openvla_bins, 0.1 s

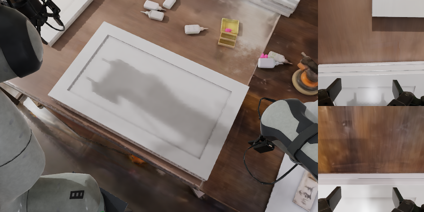R 309 81 833, -26 23 94, -49 81 -33, 87. L -386 -263 962, 28 47 84, 50 -82 29, 88. Camera 955, 0 -37 -93

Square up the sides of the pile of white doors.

128 128 128 128 128 128 255 128 128 128 128 128 127 254
